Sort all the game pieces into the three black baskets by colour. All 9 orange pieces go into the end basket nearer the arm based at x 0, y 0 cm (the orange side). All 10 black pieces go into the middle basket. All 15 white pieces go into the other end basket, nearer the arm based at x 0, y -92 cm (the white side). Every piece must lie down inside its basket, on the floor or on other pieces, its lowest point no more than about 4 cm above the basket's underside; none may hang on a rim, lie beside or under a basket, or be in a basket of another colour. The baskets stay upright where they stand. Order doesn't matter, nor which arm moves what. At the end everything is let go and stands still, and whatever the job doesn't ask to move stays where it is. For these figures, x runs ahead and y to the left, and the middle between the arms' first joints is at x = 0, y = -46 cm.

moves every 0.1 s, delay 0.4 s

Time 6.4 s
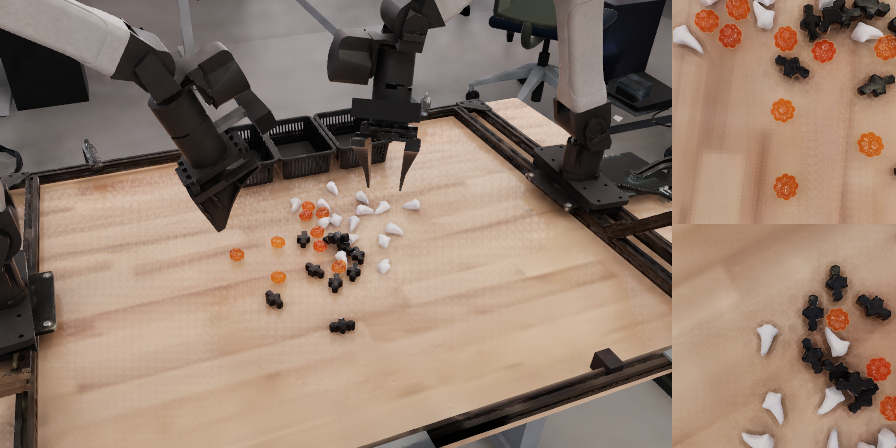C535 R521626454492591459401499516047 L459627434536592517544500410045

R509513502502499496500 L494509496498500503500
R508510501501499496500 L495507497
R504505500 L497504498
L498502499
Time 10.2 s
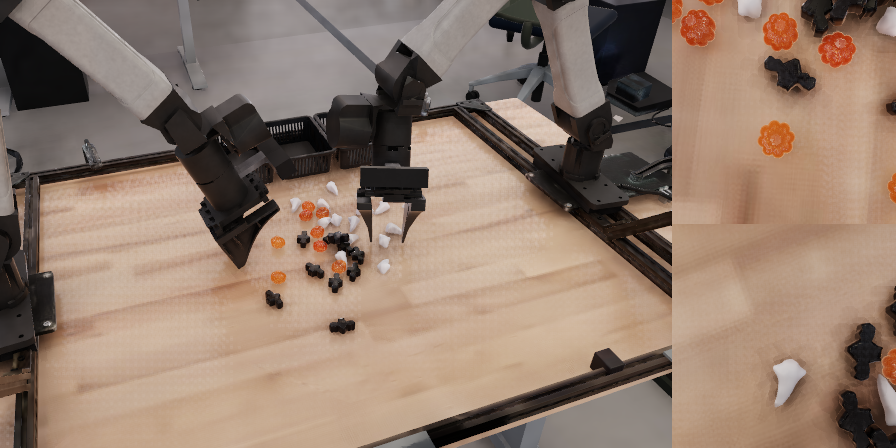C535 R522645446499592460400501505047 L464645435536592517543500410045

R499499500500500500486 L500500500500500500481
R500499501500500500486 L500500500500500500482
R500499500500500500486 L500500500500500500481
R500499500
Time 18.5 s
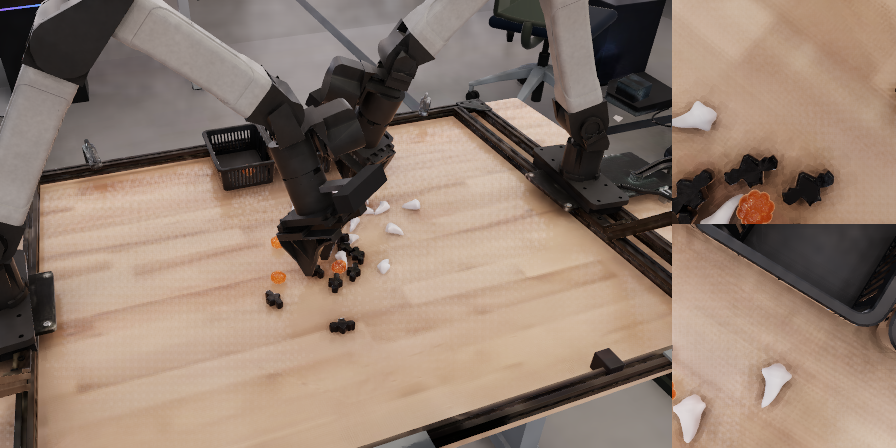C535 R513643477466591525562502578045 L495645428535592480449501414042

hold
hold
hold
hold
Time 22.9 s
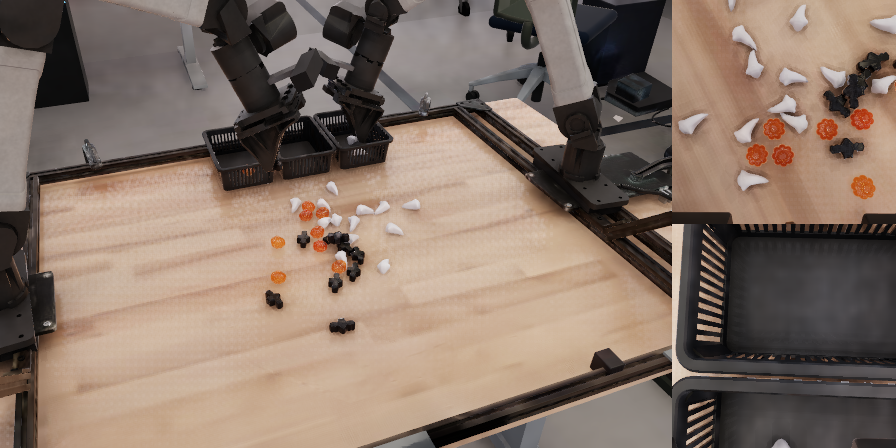C535 R513634519463592484463502593026 L476622466544590496489501401018

R561500448498526505507 L516521572498473498490
R547498445499529509500 L515540560498477497490
R523495436500531511506 L505559531495484501490
R507497430499533511500 L500566514494490503490
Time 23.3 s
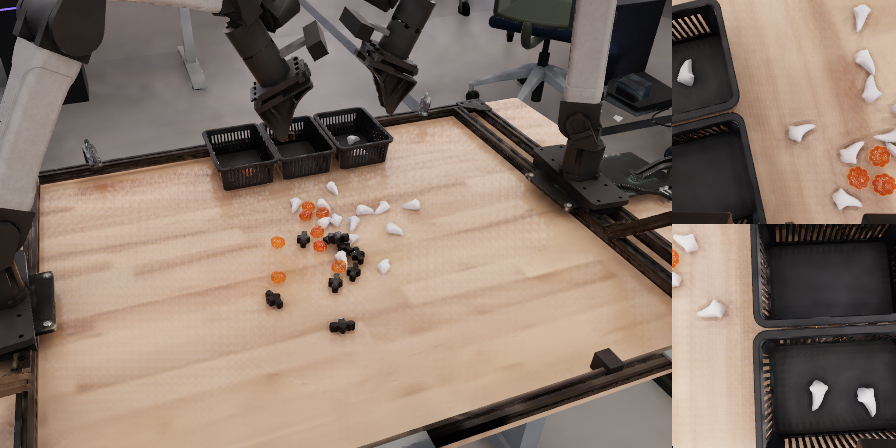C535 R530620510458590489474500597030 L481620491547587510515504401018

R486499427498535509506 L499550505495494502490
R474501429498538508500 L501533504498497500490
R465505435499537508505 L502517505500498498514
R458502438500535511500 L502509505501498498512
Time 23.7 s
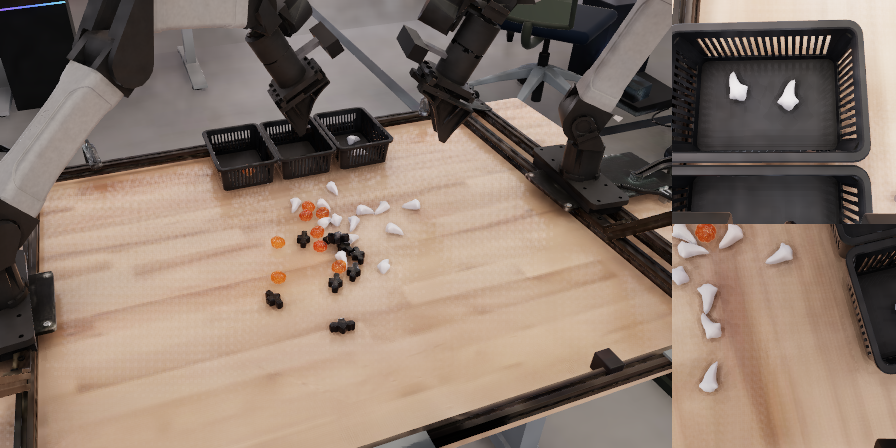C535 R548622487454589496492500600036 L485632509546587520535503406018

R457504454499528514500 L501505503500498498511
R460508467498522513500 L499501502
R472503484497515511500 L498481501
R479496493498511509500 L497461501500498498500
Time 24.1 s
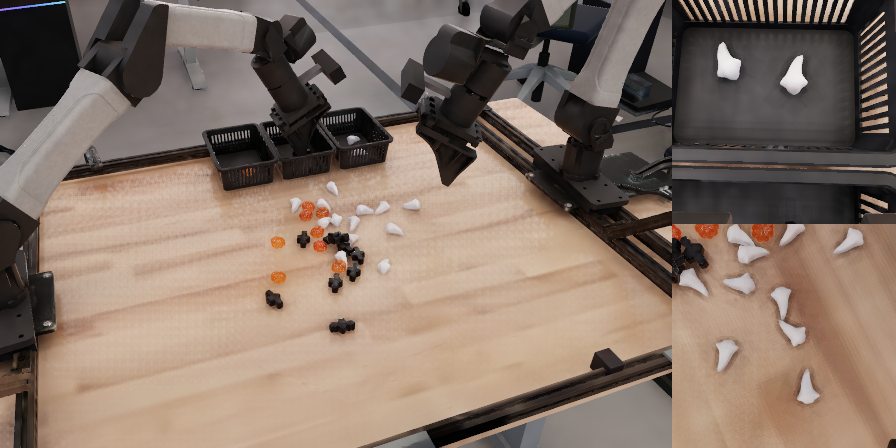C535 R545627462456589509513497599041 L485641510544588519537501407025

R483488495498506509500 L495437497501498498500
R486487495498504508500 L493422492501498497500
R488488495498503506500 L488431466501498497500
R489488495498502506500 L487443444501498497500
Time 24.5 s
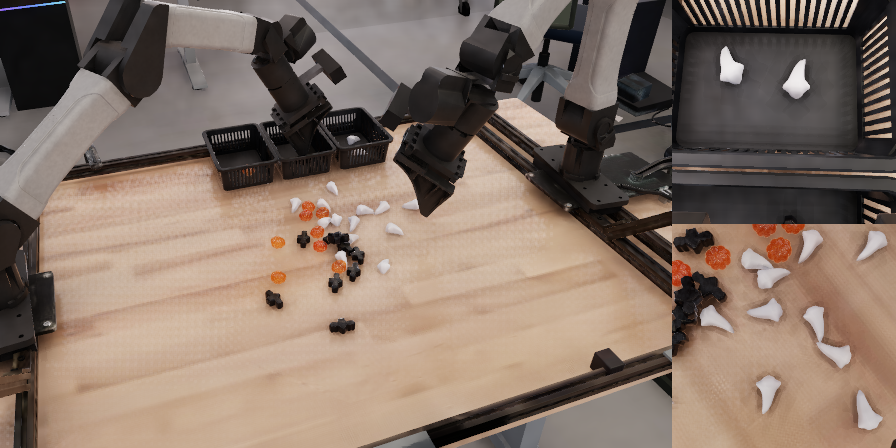C535 R538633452454587518531497595042 L486640510544588519537502407028

R490489495499501505500 L484466423501497497506
R493492497499501504500 L493481424503496494506
R497495498 L496496429504495492507
R500497499 L494501434504493492500
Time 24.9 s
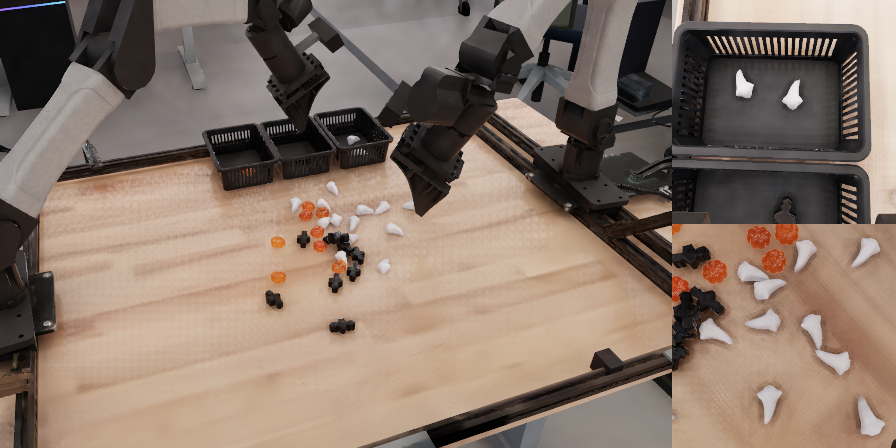C535 R536633452452586519534499594042 L483625506545587520538502407028

R501498499 L494500438505492491505
R501498499 L494497437505492491500
L497498439505493491500
L498502441504493492500
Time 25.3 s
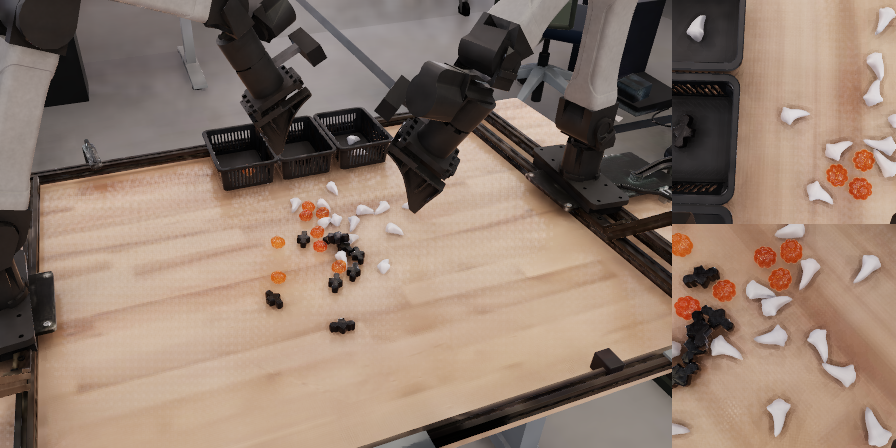C535 R534631451449584519536501593042 L476622475543589517537500407036

L503511458503493493500
L507519475502492494500
L508513493502493494500
L507504503502493494500
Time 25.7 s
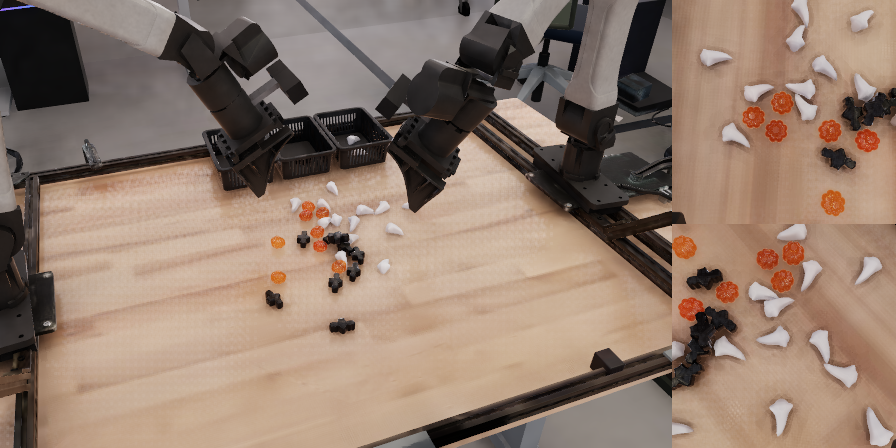C535 R534630451448584518535501593042 L471626450545587519539500408038

L506499506501495496500
L504499505501496497500
L501500503500497498500
L501500503
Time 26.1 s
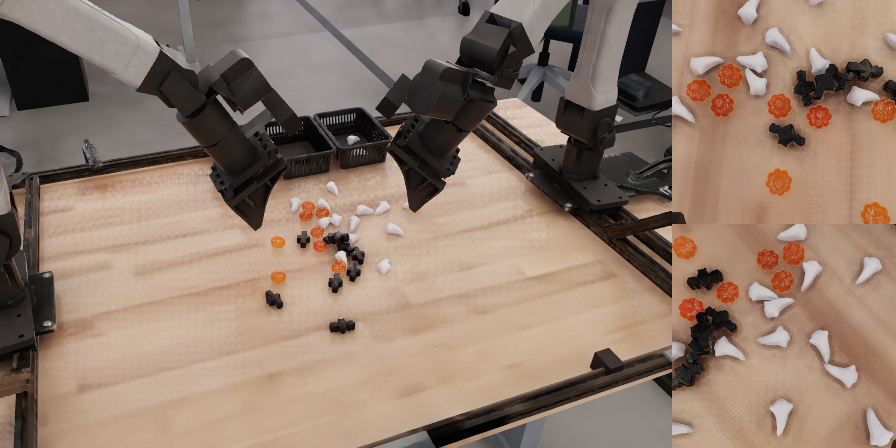C535 R534630451448584518535501593042 L472631440546586521541501409038

hold
L499502500
L498502499
L498502499
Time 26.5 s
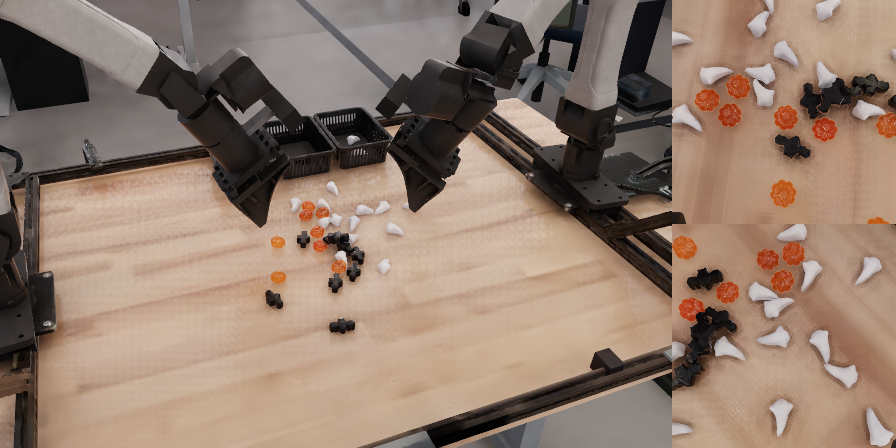C535 R534630451448584518535501593042 L473630441548584524543501410038

hold
hold
hold
R490498501 L508497505500500499500
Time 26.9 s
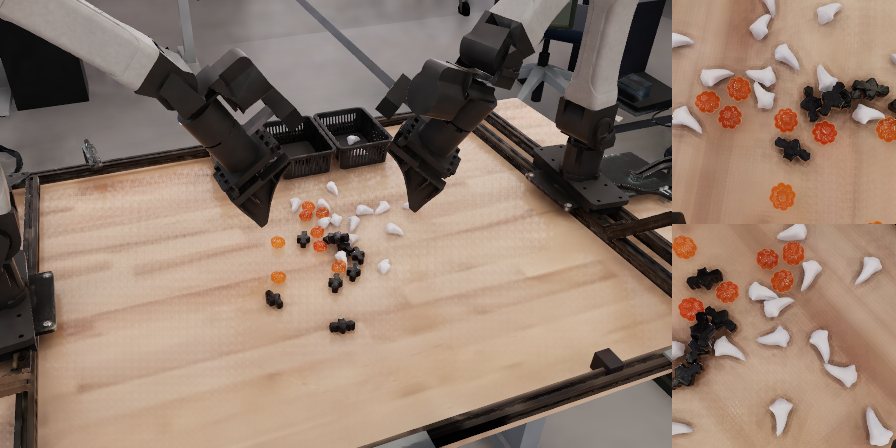C535 R534630451448584518535501593042 L473631441549584524544500410038

R480496501498500501500 L516494509501500498500
R472502504 L522500513
R471514507 L527503515
R481534509501499497500 L520518511501500499500
R491546508502499495500 L512529507500500500500
R496543504501498496500 L507528504
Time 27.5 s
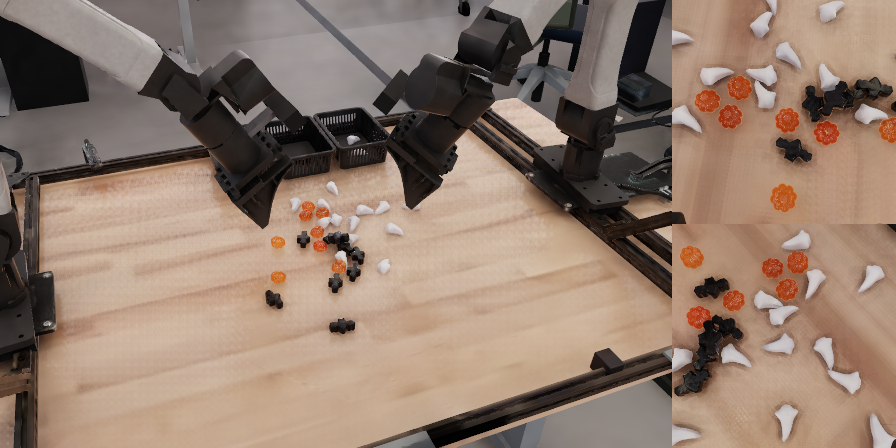C535 R531628450447583518536503593042 L474631442548584524545500410038

R500538504500498497500 L504524503
R500529503 L504516503
R499523502 L505510503
R499520502500500500500 L506506503
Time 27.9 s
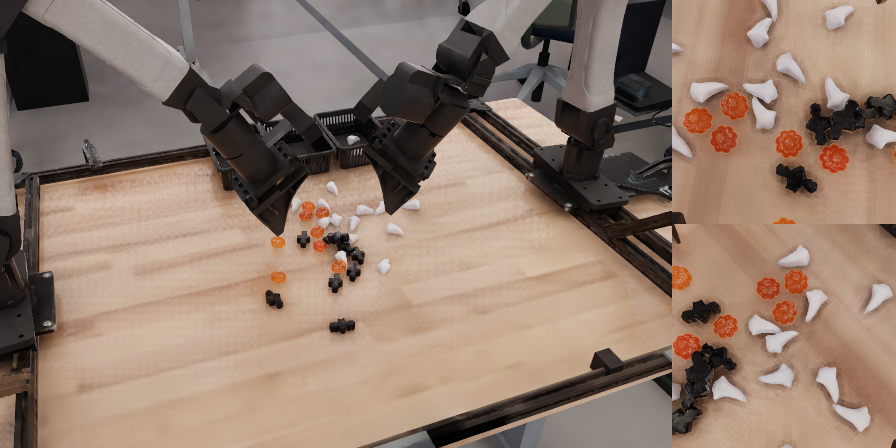C535 R525634453448583519537502593042 L479638444547585524545500411038

R501520503 L505506502
R503518504 L504505501
R504516504 L502504500
R505515505502500497500 L501503500
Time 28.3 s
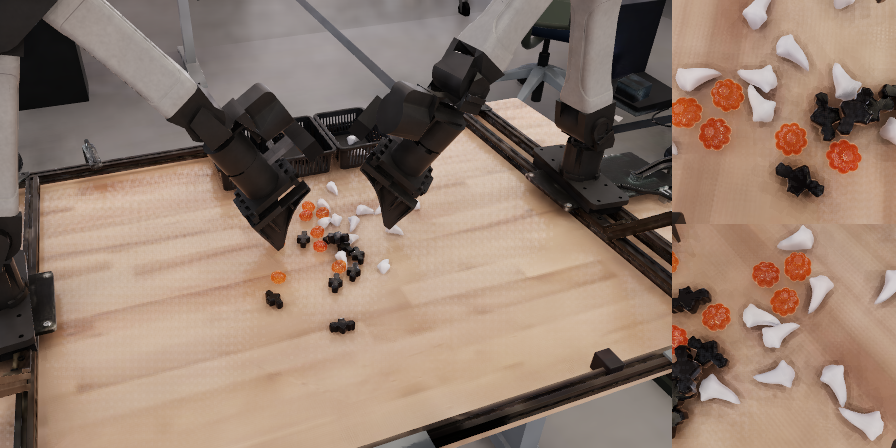C535 R524640453448583518537502593042 L479644444547585524545500411038

R505515505502500497500 L501502500
R505515506502500497500 L500502500
R505513505502500497500 L500502499
R503508504 L500502499
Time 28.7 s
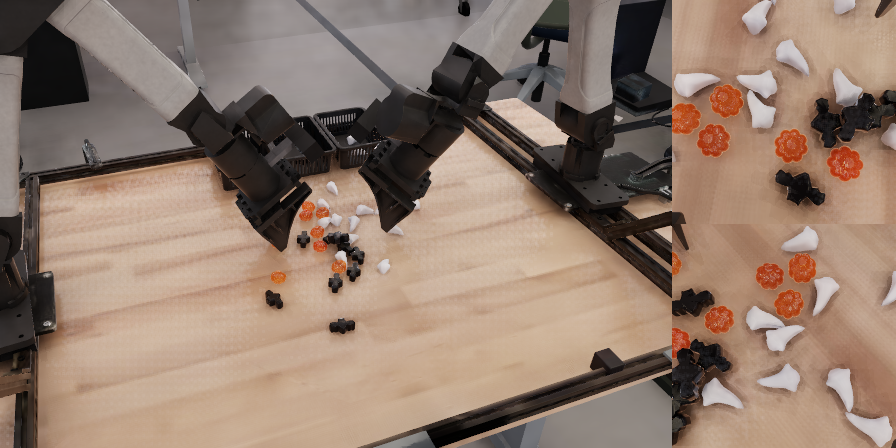C535 R524641453447583518537503593042 L480645445548584524545500411038

R500502502 L500502499
R498499501
hold
hold
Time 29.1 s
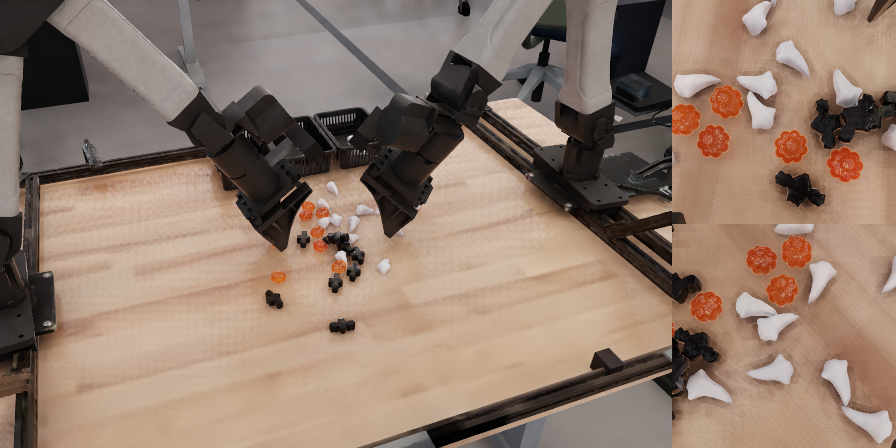C535 R525645453450584519537501593042 L480645445548584524545500411038

hold
hold
R500500500500500500460 L500500500500501500462
R500500500500500500460 L500500501500500500462
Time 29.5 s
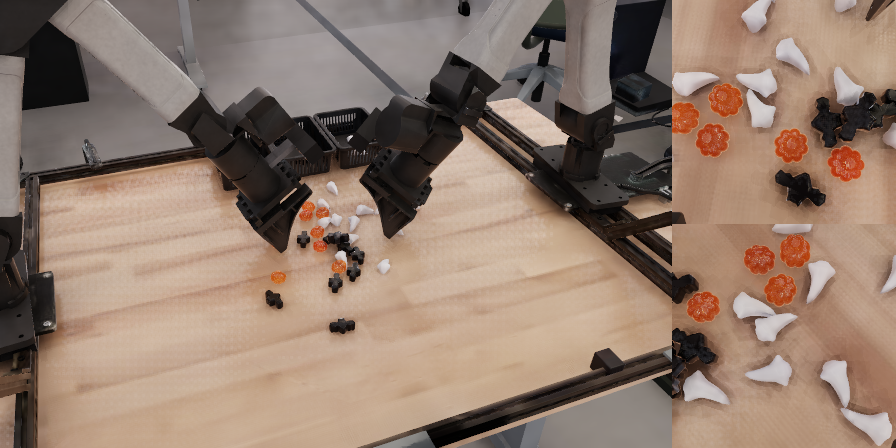C535 R525645454449584519537501593042 L480645445548584524545500411038

R500500500500500500472 L500500500500501500475
R500500500500500500485 L501500500500501500482
R500500500500500500485 L501500500500501500482
R500500500500500500485 L500500500500501500482
hold
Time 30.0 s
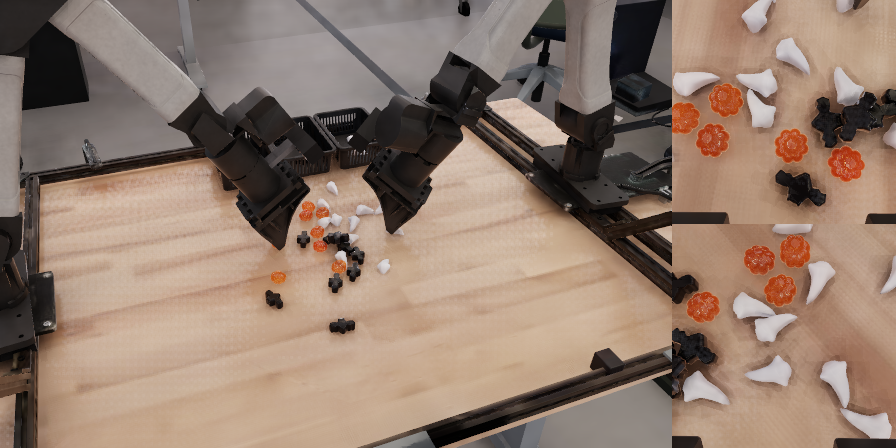C535 R525645454449584519537501593016 L479645445548584524545500411019

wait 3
R499484500499500502490 L502480500501500499490
R497467499 L504460500501501498490
R496446509499498502490 L499440506
R494428518498495503490 L497423514501501497490
R485430540499488505490 L486437537499501500490
R483443558500480505490 L472462555496501506490
R483468572503472502490 L461485566494501511490
R482482574505464500490 L458498565492503513490
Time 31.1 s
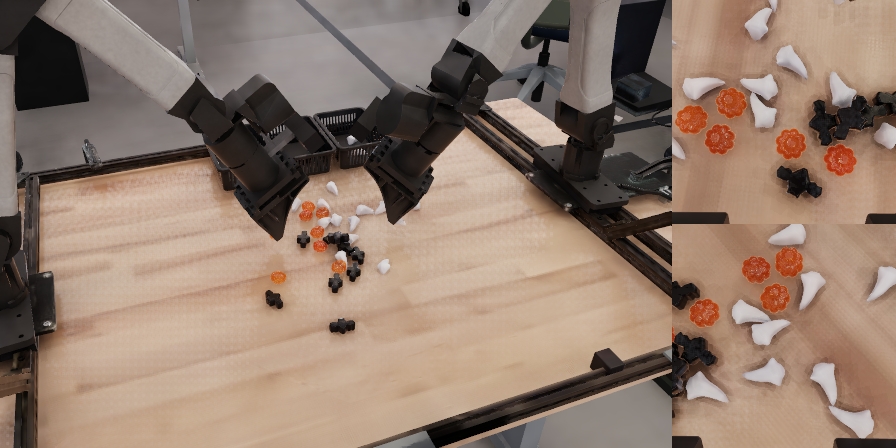C535 R525638456449584519536501593016 L479637445548584524544500410019

R482491569503458499490 L462499561491506512490
R480493564501454499490 L467493560492507509490
R475493562500453501490 L470491562493507507490
R476494562500454502490 L470492563494506507490
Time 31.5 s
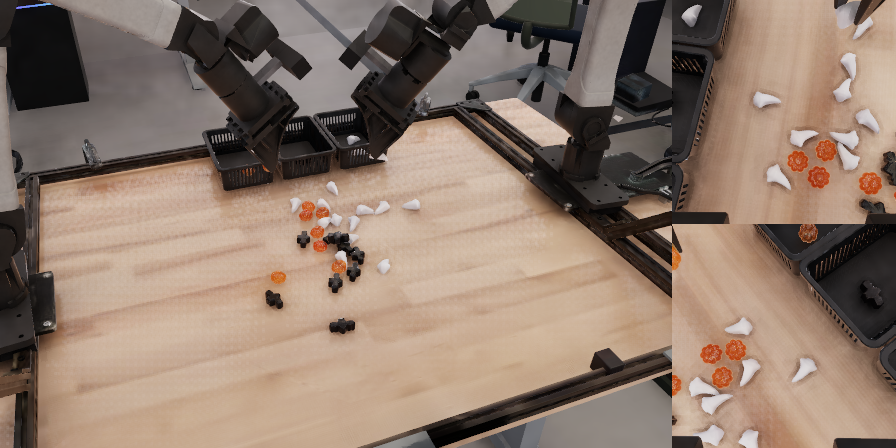C535 R519622478443581514528502596016 L474622468547584528549501413019

R475511552500459504490 L477515555495506506490
R474528543501464506490 L483536546496505505490
R485546517499473503490 L488554519494505504490
R494554499497481500490 L494560500493505504490
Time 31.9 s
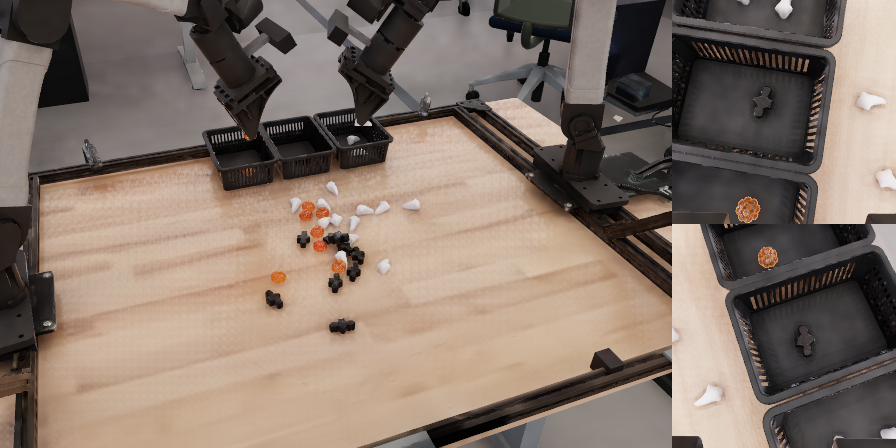C535 R512621507444583498497500600016 L464621495540588524549502413019

R494539491497488502490 L500543494495504501490
R493526492498493504490 L505526498499503499490
R491511495499495505514 L508510503502502498514
R490503497500497505512 L507502504502501497512
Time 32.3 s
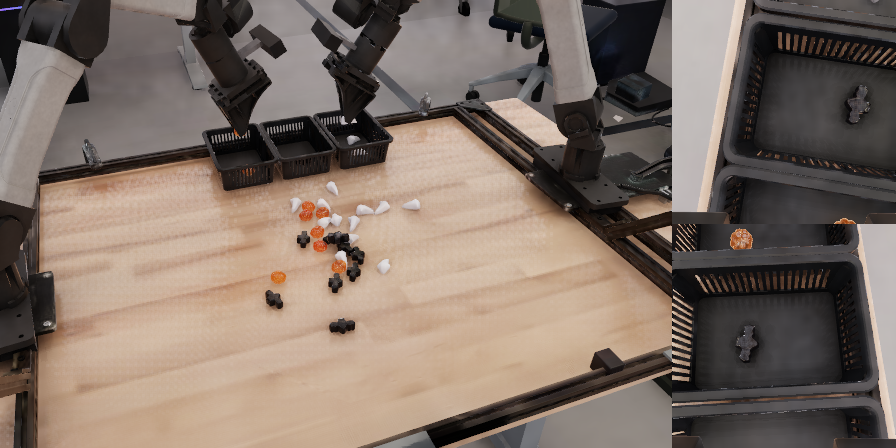C535 R508633524446583483470500595016 L456633511536591521548501412019

R492497497500497504512 L506498502501501498511
R495495495499498502500 L505496499
R495475496499498503500 L504473499501501498500
R494454498500498505500 L504449500503501497500
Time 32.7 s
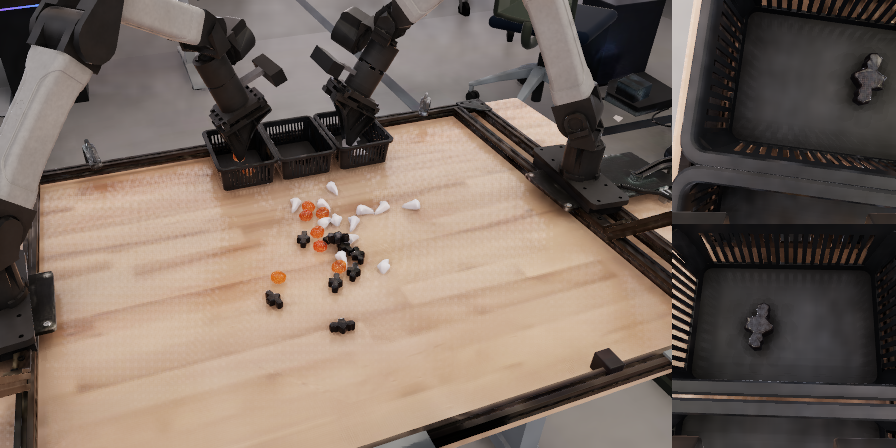C535 R508642523448582478464502593023 L456642510534592517547499411026

R497432494500498505500 L503427494503501497500
R498414491500498506500 L504409488504501496500
R504426467500498506500 L508420461504500496500
R513449443499499503500 L513442435504499496500
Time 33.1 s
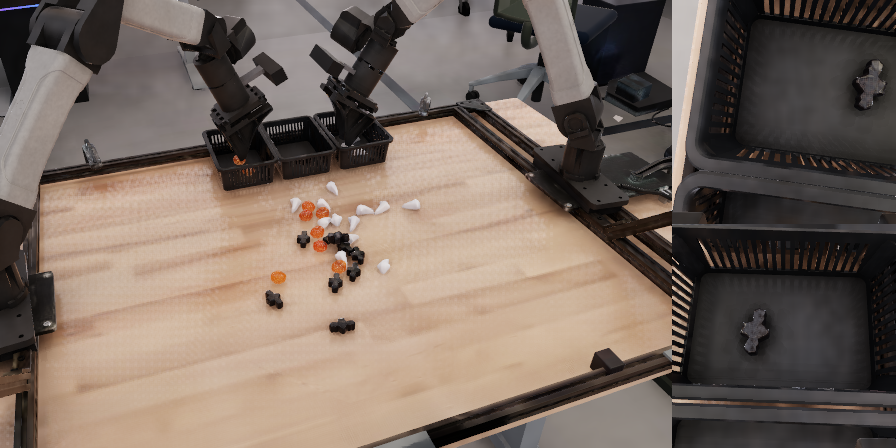C535 R507641523447582478463501593028 L456642510535592517546499411029

R522481418496498500500 L515472411502499497500
R524501408495498498500 L518492408501498497500
R521508413495500500500 L519498417503497494506
R513503420496501503500 L520495427506495491506
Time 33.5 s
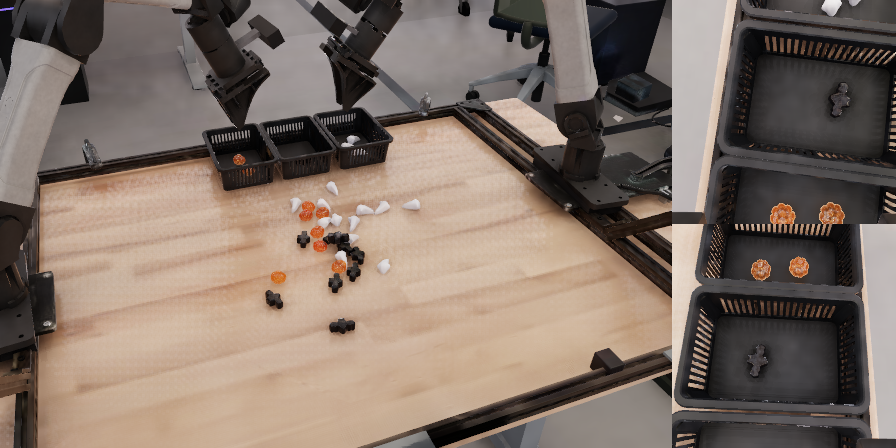C535 R506620521441579481463495593028 L457623506537590521546502411029

R507497423496502506500 L522491430508495489505
R504495423496503508500 L525489430508495488500
R503500425496503508500 L526491428506495489500
R503505428496504506500 L525494426504494490500
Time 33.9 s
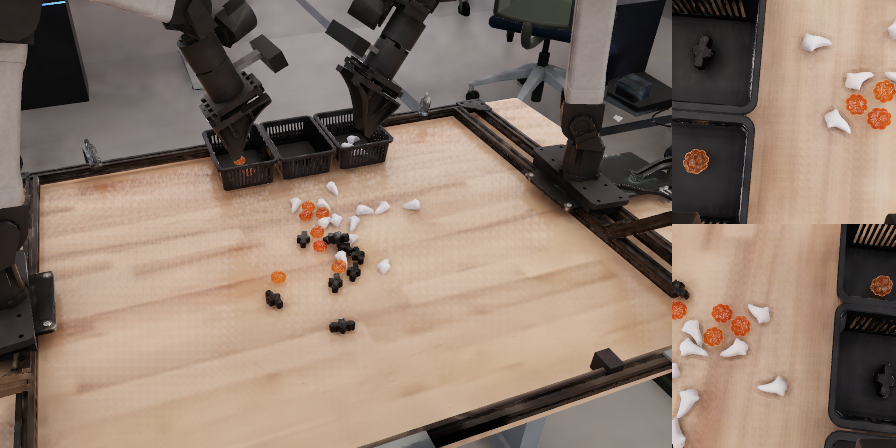C535 R515622491447581473455500589028 L460623472537592516541499409034

R496511446497506505500 L523499428503493491500
R490516463497507505500 L521503430502492492500
R488513482497507504500 L520511451502491493500
R492509495498506502500 L520516470502490493500
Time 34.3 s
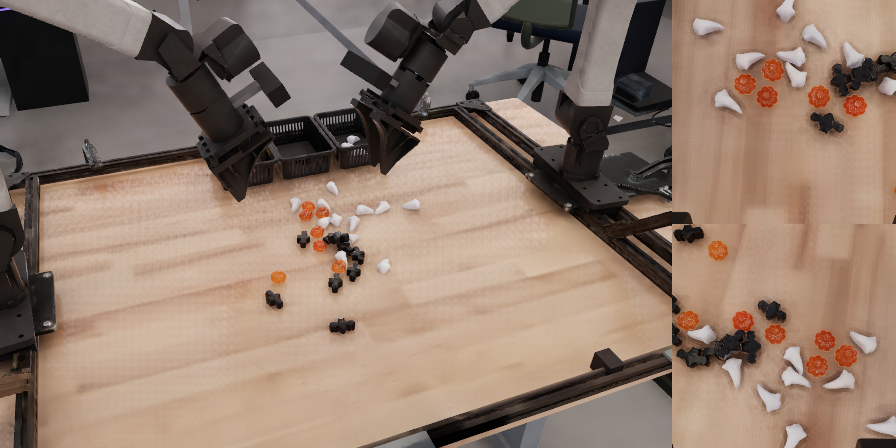C535 R520626465447579469450501586028 L466624444543588518538501407035

R494500497498504502500 L515511492502490494500
R495496497498503503500 L510506502501491495500
R497497497498502502500 L506498504501493496500
R498498497 L505496502500495496500
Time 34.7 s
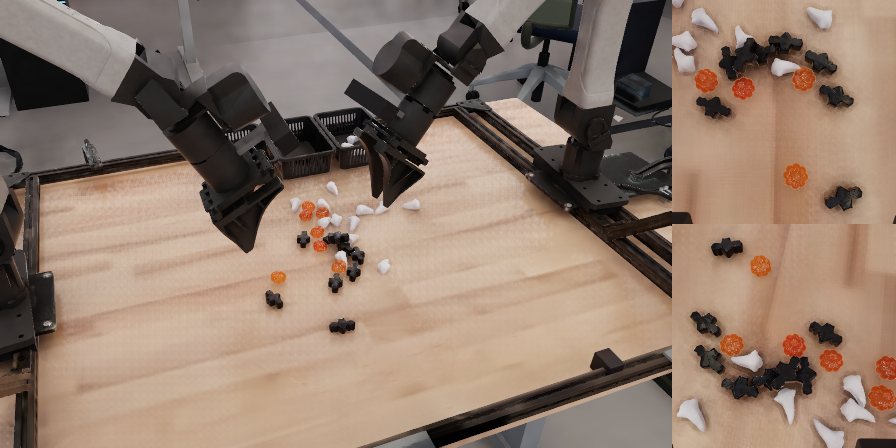C535 R520631453445577469451500587028 L471628421546587518535501406035

R500499498 L503496501500496498500
L501497501500497498500
L501497500
L501497500
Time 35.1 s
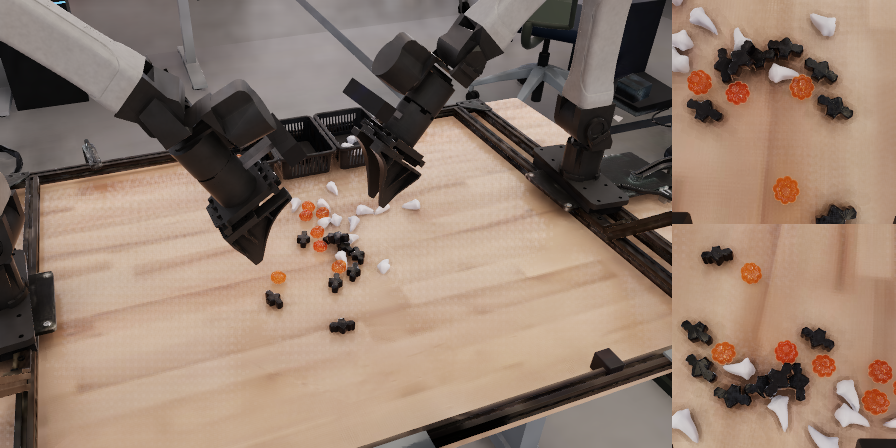C535 R518631453442576470454500589028 L474631420547585522541501409035

L500498500
L500498499
L500498499
L500498499
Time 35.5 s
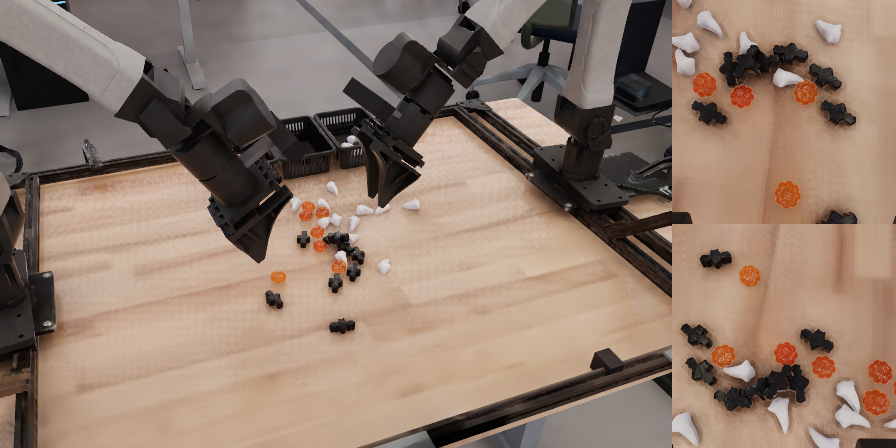C535 R518631452442575470455501589028 L474631420548585523544500410035

L500498499
hold
hold
hold
hold
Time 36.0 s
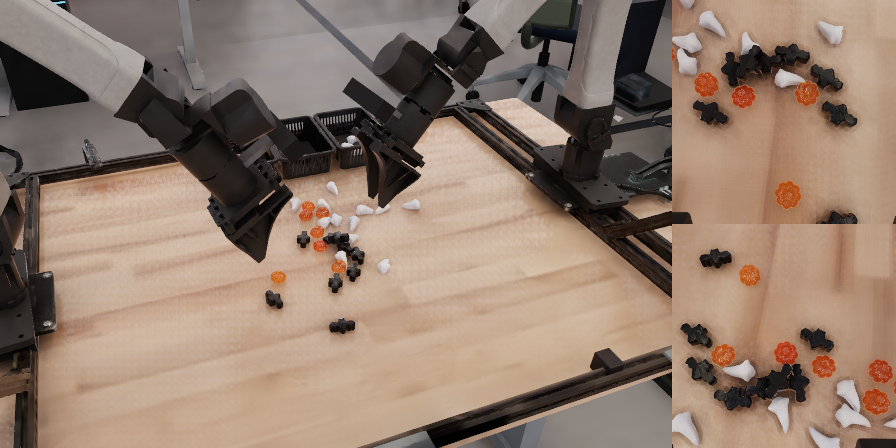C535 R518631452442576470455501589028 L474631420548585524544500410035

hold
R491496495500500501500 L509497503500501499500
R481493490500500503500 L518495507501501498500
R473499487 L524500509
R468506485500501502500 L529507511500502498500
R474521489 L520524509500502500500
R482532492500502499500 L509538507499502502500
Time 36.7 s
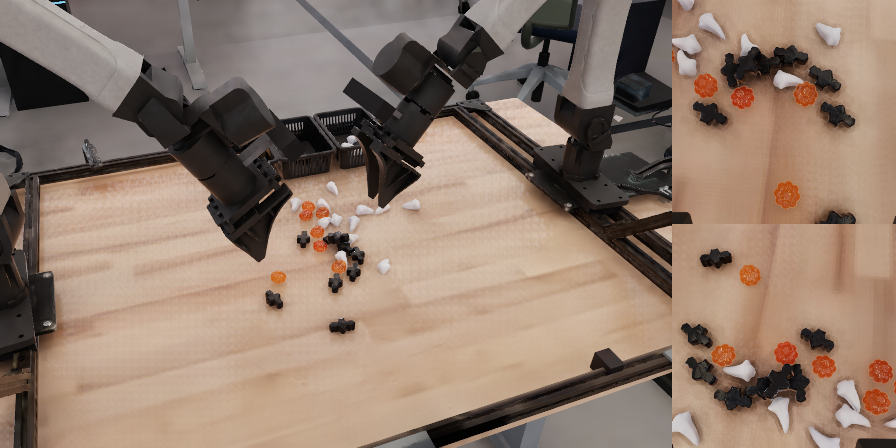C535 R518631452442575470454501589028 L475631420548584524544500410036

R490532496 L505536504
R495528498500501499500 L502532503
R497520499 L503522502
R496517499 L505515503
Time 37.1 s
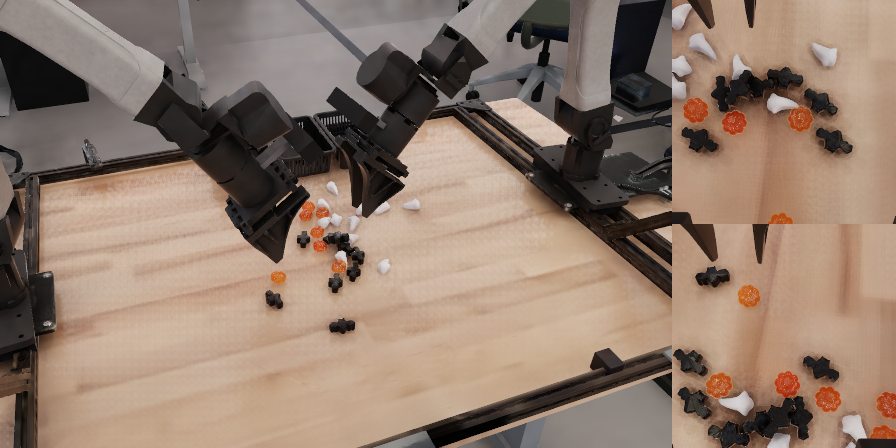C535 R511634449441575470454500589028 L481634422550583524544500410036

R496514499 L504512503
R497513499499499500500 L502512503500500501500
R499510500 L500512502
R500509500 L499511502
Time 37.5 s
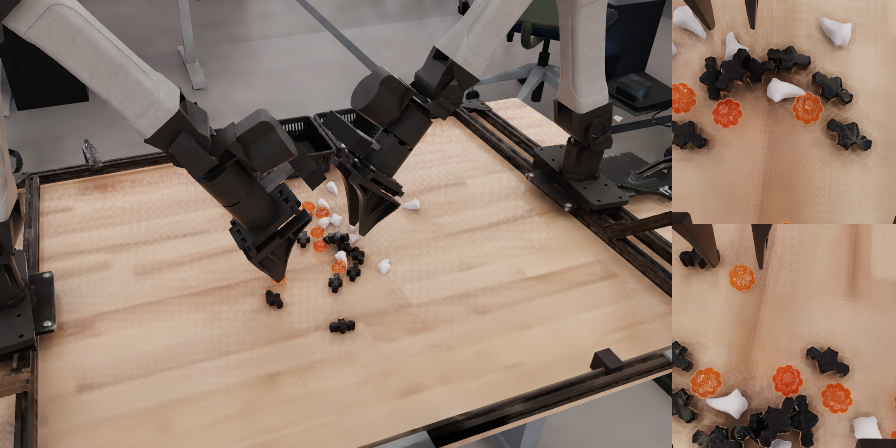C535 R510641448442576470455500589028 L481642422548584524543500410036

R500508500 L499509501
R500508500 L499509501
R500509500 L499508501
R501508500 L498509501
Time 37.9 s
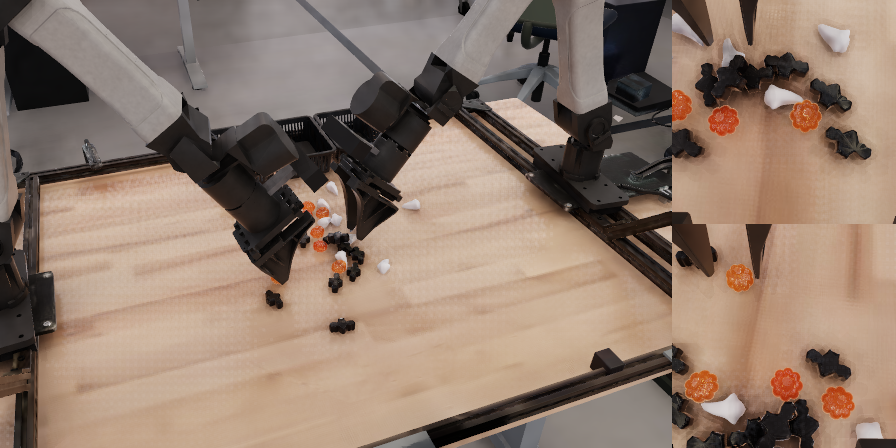C535 R510643448441575470455500589028 L482643423550583524543500410036

R501504499 L498507501
L500503501
hold
hold
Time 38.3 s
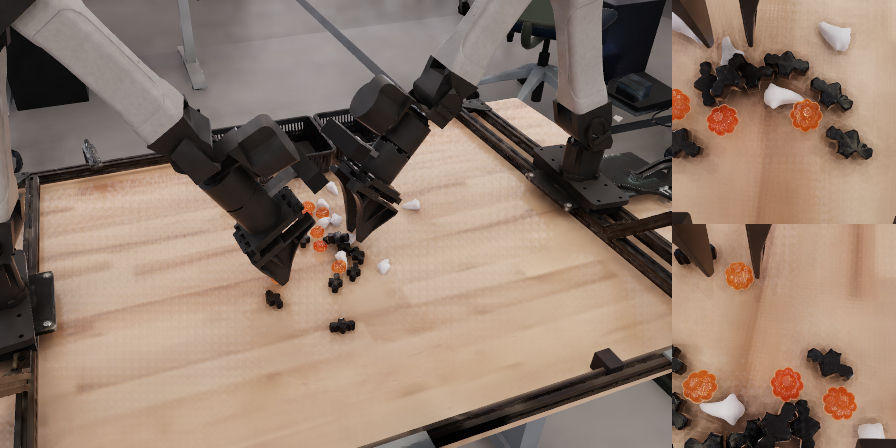C535 R510644448442576470454500589028 L482644423549584524543500410036

hold
hold
hold
L502499501
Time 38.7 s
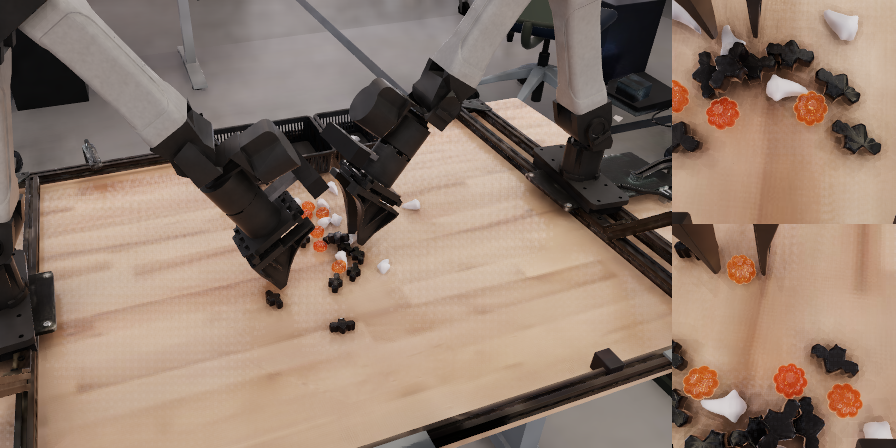C535 R510645448443576469454501589028 L481645423548585524544500410036

L502499501
L502498500
L502498500
L501498500
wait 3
R499499500500501501472 L500499500500500500465
R499499500500501501472 L500500500500500500465
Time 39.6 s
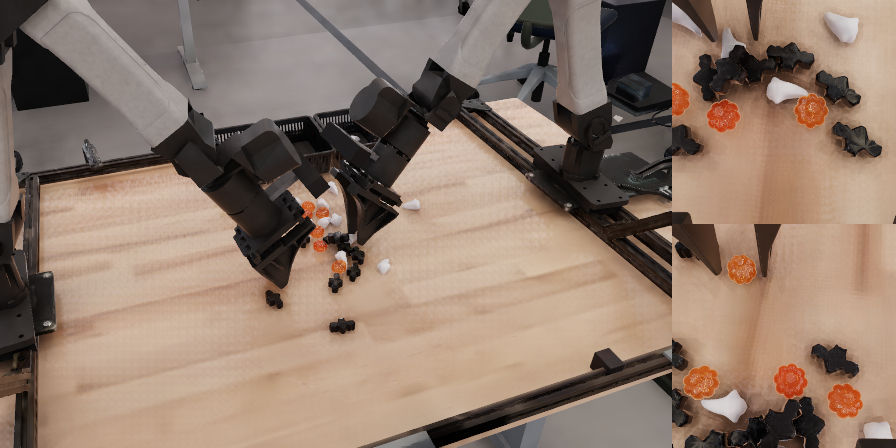C535 R510645448443576469454501589028 L481645423548585524543501410036

R499500501500501500486 L500500500500500500478
R500500501500501500494 L500499500500500500481
R500500501500501500494 L500499500500500500482
R500500500500500500494 L500500500500500500482
hold
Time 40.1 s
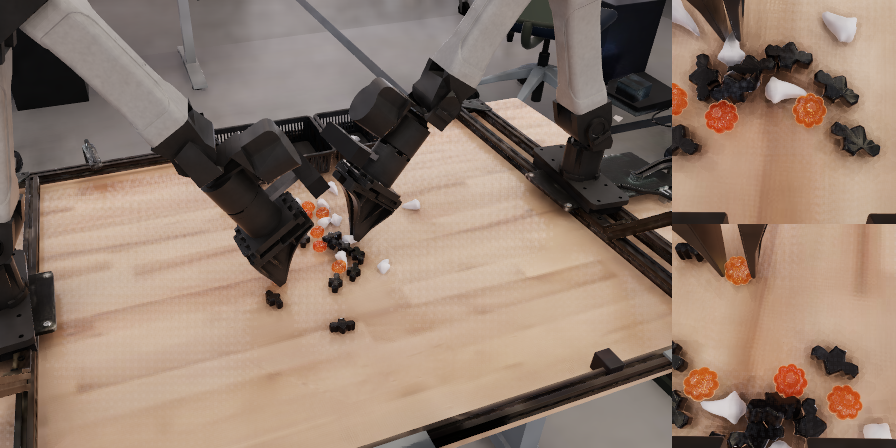C535 R510645447442576469454501589006 L481645423548585523543500410020

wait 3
R499480500500500501494 L502481500500500498490
R497461500500501503494 L503462500501500497490
R499440507 L499441504501501497490
R497424514499501503494 L495427508500503497490
R498434540500503500494 L484439532500504499490
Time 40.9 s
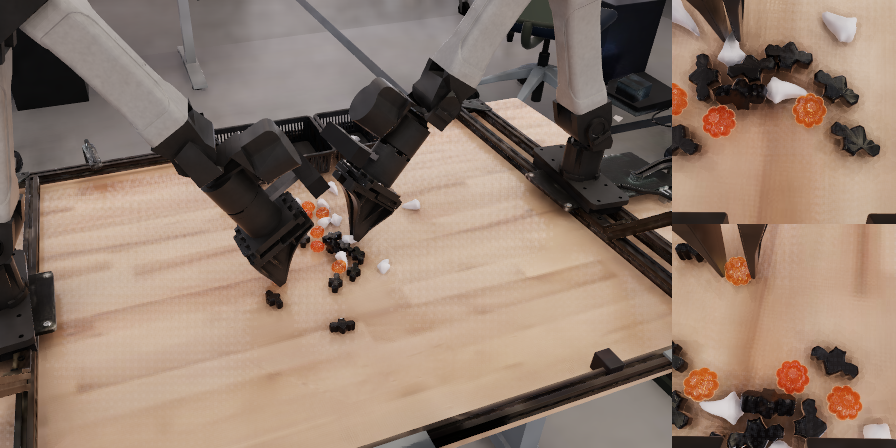C535 R510645448442576469454501589006 L481645423548585523543500410019

R502455566502506496494 L473459553500505503490
R510485584504508489494 L463490569499507508490
R515504586505507485494 L462510570498511511490
R514506581503506484494 L468512566497515509490
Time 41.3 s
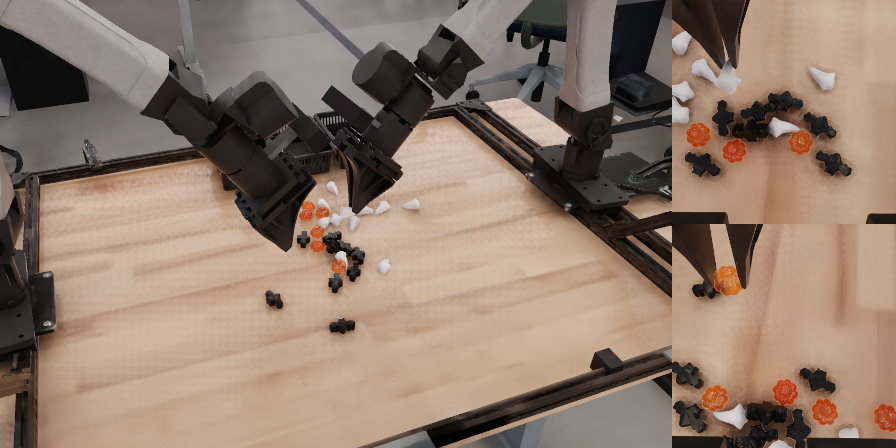C535 R508629450438572469455500589006 L485627426555580524542498409019

R509504577502505486494 L475509565497518506490
R506501577501505487494 L479500566498518502490
R506499576501506488494 L481495567499518499490
R506499575500505489494 L483500566499517499490
